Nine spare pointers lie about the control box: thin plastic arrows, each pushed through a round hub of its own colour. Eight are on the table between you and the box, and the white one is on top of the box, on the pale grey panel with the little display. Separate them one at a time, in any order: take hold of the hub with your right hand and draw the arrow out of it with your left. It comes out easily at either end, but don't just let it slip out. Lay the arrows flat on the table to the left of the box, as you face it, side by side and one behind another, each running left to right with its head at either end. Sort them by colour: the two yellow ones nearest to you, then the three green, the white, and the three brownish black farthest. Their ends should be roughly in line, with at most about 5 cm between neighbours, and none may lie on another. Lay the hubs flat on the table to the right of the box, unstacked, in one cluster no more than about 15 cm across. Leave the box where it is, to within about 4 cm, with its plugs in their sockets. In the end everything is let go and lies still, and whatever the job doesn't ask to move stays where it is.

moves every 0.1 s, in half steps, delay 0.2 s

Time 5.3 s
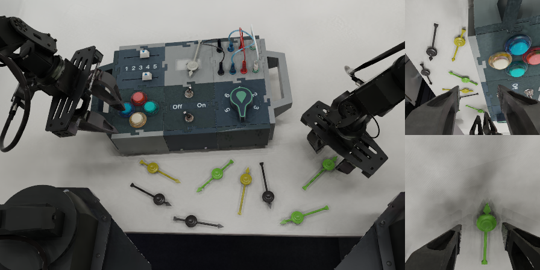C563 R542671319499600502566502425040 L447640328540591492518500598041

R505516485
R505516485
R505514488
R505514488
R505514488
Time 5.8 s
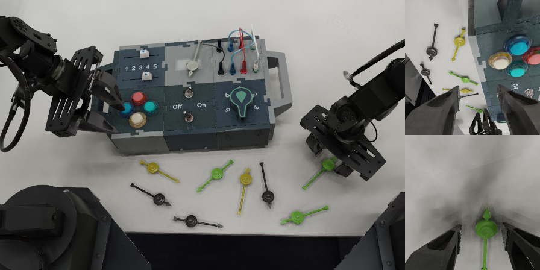C563 R543674318499600502566502425040 L447640328540591492518500598041

R505510488
R505506488
R505506488
R506506487
R506506487
R505506488
R505506488
R505506488
R502502492
R500500493
R502502492497500499495
R502502492497500499495
R502502492497498499494
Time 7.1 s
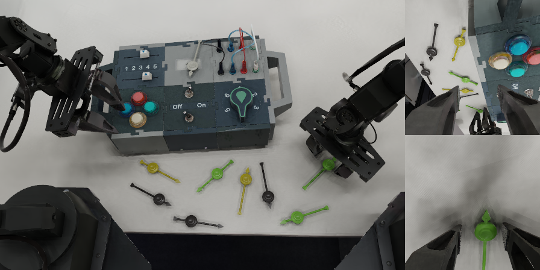C563 R543675318500600501566501425039 L447640328540591492518500598041

R502502492497498499494
R503502494499498498494
R503502494499498498494
R502502492497498499494
R503502494497498499494
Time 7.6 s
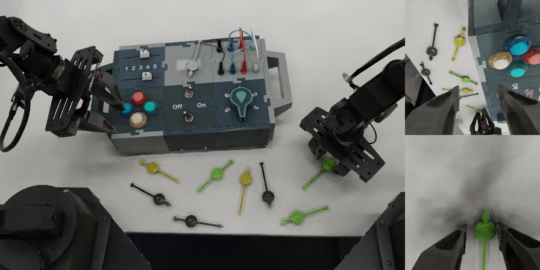C563 R543675318500600501566501425028 L447640328540591492518500598041

R502500496499500498494
R502500496500500500494
R502500496500500500494
R499500498500500500495
R501500497500500500495
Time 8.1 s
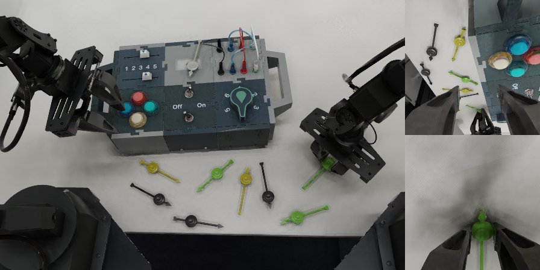C563 R543675318500600501566500425020 L447640328540591492518500598041

R501488497500500500507
R501476497
R483456498500506500500
R466446494501514502500
R448448491501526502500
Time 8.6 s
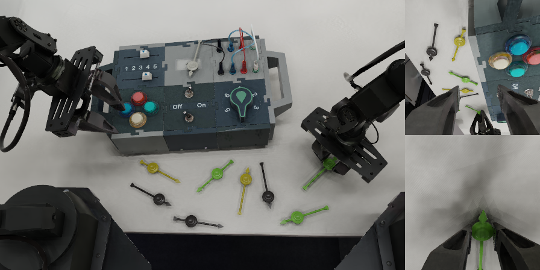C563 R543673317500600500566500425020 L447640328540591492518500598041

R437454495502536503500
R431460494500540504500 L509502495
R429464493500540504500 L517504493
R425464495502542503500 L539508479501502497500
R425466495502542503500 L559508470501504495500
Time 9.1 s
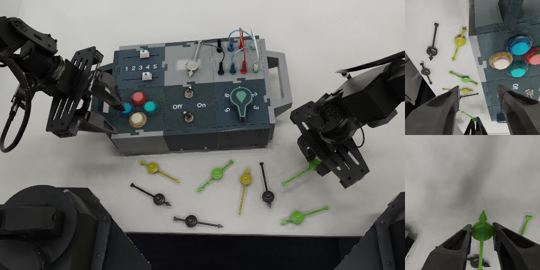C563 R533664313500600498545499411020 L448641328540591492518501598041

R432468496503536505500 L572512465500506493500
R438470497503532505500 L575512463499506494500
R446474499503528505500 L569512467
R444474500503528505500 L568514465500504496500
R445474498502528503500 L568514465500504496500
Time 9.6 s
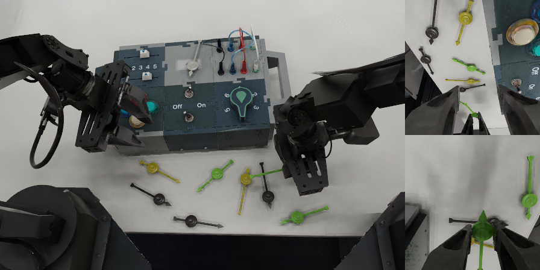C563 R520658310498600499516499401020 L461643321543590491520500598041

R448474498502526503500 L562514468500504496500
R461480500502516503500 L542512477
R463482501502516503500 L534510482498502497500
R463482501502518503500 L529510483
R462482502502516503500 L529510483
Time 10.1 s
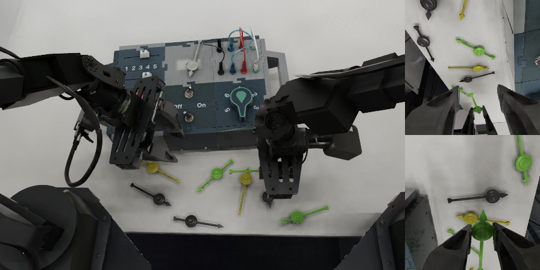C563 R512654308497600499497499400020 L474645315546588490523499597041

R464484502502514503500 L528508484
R472486503501512502500 L522508490497502499500
R476490503501508502500 L517506493
R476490503502508503500 L513504495
R477490504502508503500 L512502497
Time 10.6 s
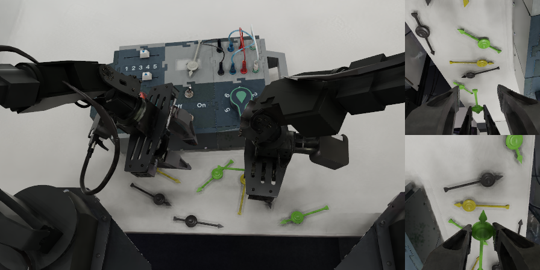C563 R507652307496600500486499401020 L479647312547588489524500597041

R477488504502508503500 L515502498
R476488503501508502500 L515500498
R479490503501508502500 L513500499
R483492503 L510500501
R487492505 L506498503
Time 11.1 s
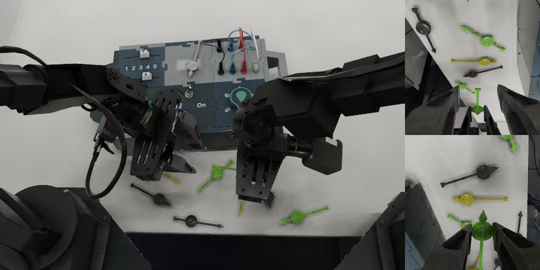C563 R504651306496600500479499402020 L481647311547588488524501597041

R488494507 L506498503
R488494507 L506498503
R488494507 L504498502
R491494505
R497498502
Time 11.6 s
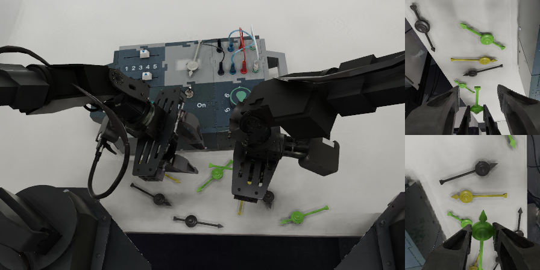C563 R503650306495600500478499403020 L482647311547588488524500597041

hold
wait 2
L508506498501500497495
L516510495501500497495
L533516490500500500494
L546520484500502500494
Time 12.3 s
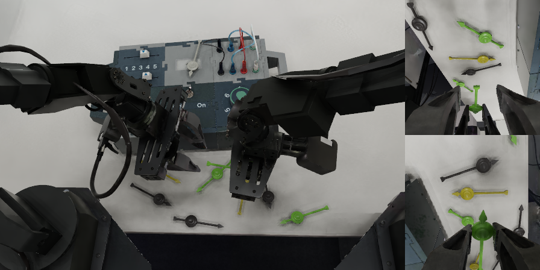C563 R502650307495600501477500403020 L483648311548587489523500597037

L544514488500502500494
L534506491500500500494
L519500496500498500494
L508500498500500500494
L503500501500500500494
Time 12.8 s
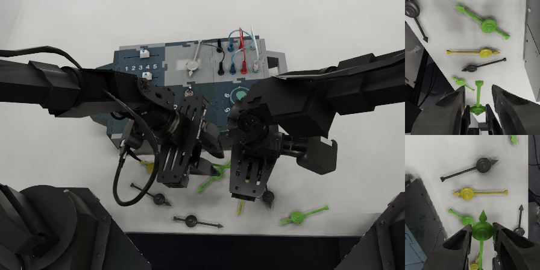C563 R502650307495600501477500403020 L491650309547587488524500597027

L501500502500500500494
L498500501500500500494
L498498501502498499494
L497500499500500500494
L499500498500500500494
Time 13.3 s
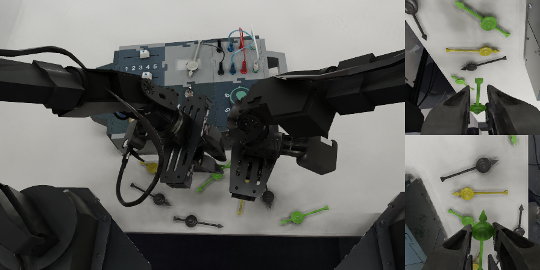C563 R502650307495600501477500403020 L492650309547587488524500597017

L497500499500500500495
L497500499500500500495
L497500499500500500495
L499500498500500500495
hold
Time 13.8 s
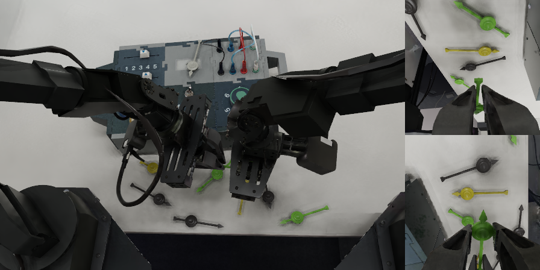C563 R502650307495600501477500403020 L492650309547587488524500597004

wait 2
L499500498500500500507
L488500503
L478502506
L462502511
L450504513
L438504518
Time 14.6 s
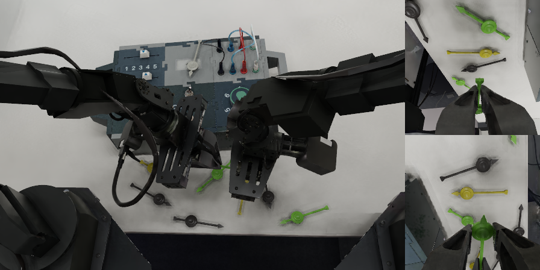C563 R502650306495600501478500403020 L489650309548587488524500597002

L429502521
R509502504 L424498524501496502500
R514504508 L419494524499494503500
R520504511 L422492525499494503500
R538508522502492499500 L421490528499494503500
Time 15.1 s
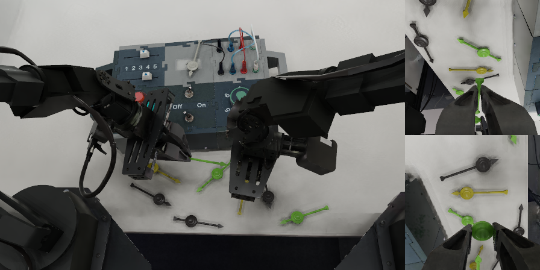C563 R502650307495600501478500403020 L475650314548587489522499597002

R551510528502484499500 L420490526
R559512533500480500500 L420488526499496503500
R542508524500488500500 L447490520
R545510525499486498500 L447488524501496502500
R554512529499478498500 L439486531
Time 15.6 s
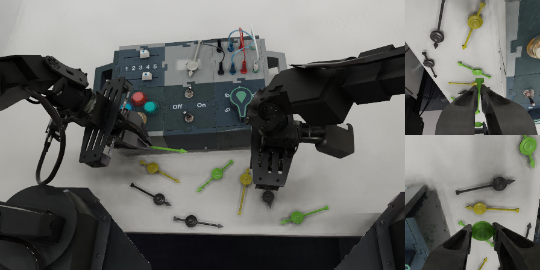C563 R510652312496600501487500401020 L458648319547588491518501598002

R568514537500476500500 L423484539501494502500
R547508525500486500500 L446490527
R546510524500484500500 L445490525499496503500
R553512527500476500500 L438490529499496503500
R568514537502474499500 L421486535499494503500
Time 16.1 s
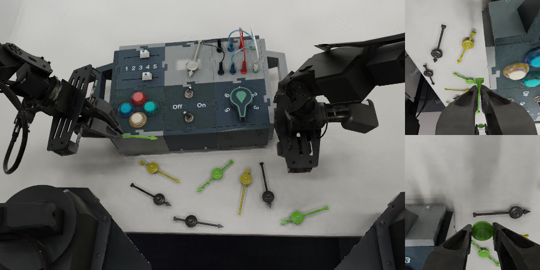C563 R520655318496600500503500400020 L446645323546588493515500599002

R549510524499486498500 L445492525
R549512520499484498500 L445490525501496502500
R557516522499476498500 L437488528
R568518532499476498500 L419486536501494502500
R550514522499486498500 L441490526
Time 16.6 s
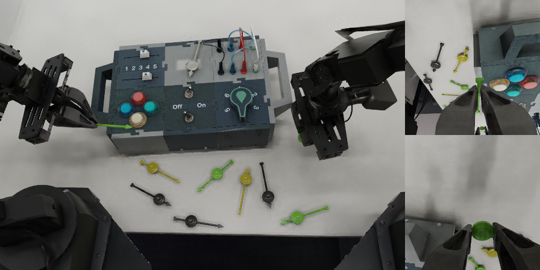C563 R530657324496600500521501402020 L434643328545589494512500599002

R549512520499484498500 L441492526499496503500
R555514523499476498500 L434490530499498503500
R569516531499474498500 L420488533499494503500
R550512522499484498500 L443492525
R550510526501482497500 L448506522
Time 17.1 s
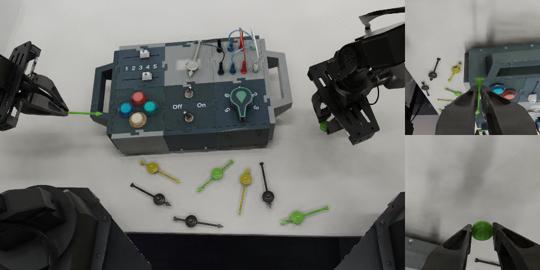C563 R542659331497600499539500408020 L420641334544590496508501600002

R555512535502474499500 L444516526501498502500
R566512540502474499500 L439520527501496502500
R569512543502474499500 L449538521502494503500
R570512544503472498500 L461558516502494503500
R567510542504474500500 L469562514500494504500
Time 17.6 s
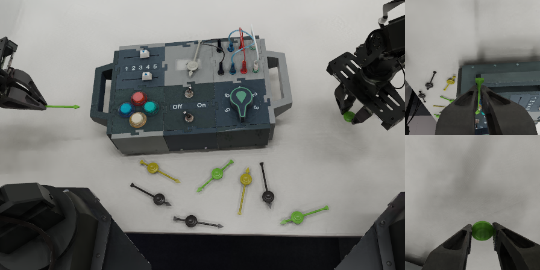C563 R554662337499600498555499417020 L410643338544590497505501600002

R566512540502474499500 L479570512500494504500
R564514541502474499500 L488578507
R563516540502474499500 L493580504501494502500
R547510528502482499500 L497556499
R535516524503488501500 L496548498
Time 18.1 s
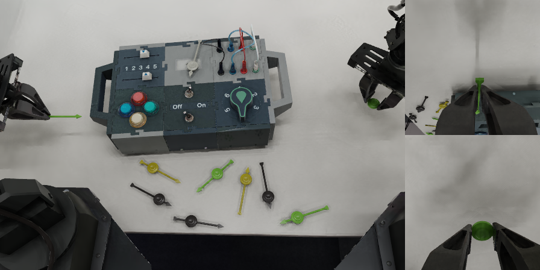C563 R568665346500600499573499431020 L405658340542591499502501600002

R527524519504488500500 L497546499500496500500
R525524518504490500500 L498546497
R522520517504492500500 L496540498
R518516515502492499500 L496532498
R513508511 L496520498
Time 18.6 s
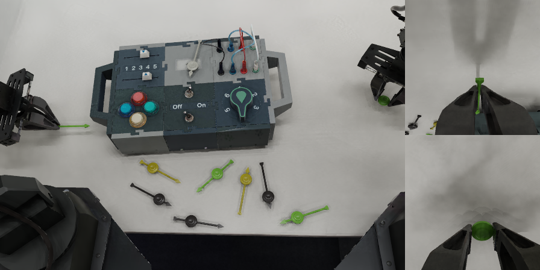C563 R574670349500600499579500439020 L405667341542591500500500600002

R510508508 L498516497
R506512506 L497512499
R506512506 L497512499
R507512508 L497510499
R506510506 L499508498
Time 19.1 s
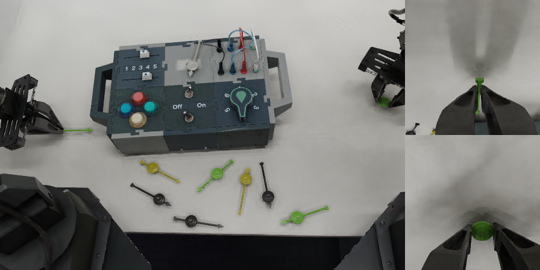C563 R576673350500600498581499441020 L405672340542591500500501600002

R506504506 L497510499
R506500506 L497512499
R506498506 L497510499
R506498506 L496506500
R505498504 L496502500
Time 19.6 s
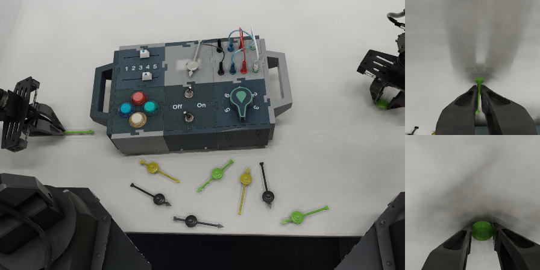C563 R576675350500600499581499441020 L405674340542591500499501600002

R506498503 L497502499
R504498502 L496502500
L496502500
hold
L497500502
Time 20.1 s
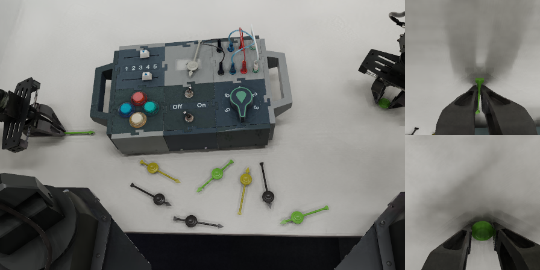C563 R577675351500600499581499441020 L405674340542591499499501600002

hold
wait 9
R500500500500500500514 L500498500499500503514
R502498499500500500513 L500496500501500502513
R500486500500500500508 L501484502500498500508
R499474498 L502472499
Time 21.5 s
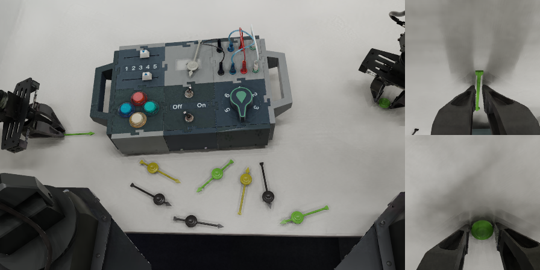C563 R577675351500600500581500441028 L405674340541591500499501600011

R483464487502498499508 L514448496500502500525
R469460474502496499507 L528432493500504500525
R464470470 L532440491500504500514
R455482459500492500500 L543444486500508500500
R444490449502490499500 L552442481500508500500
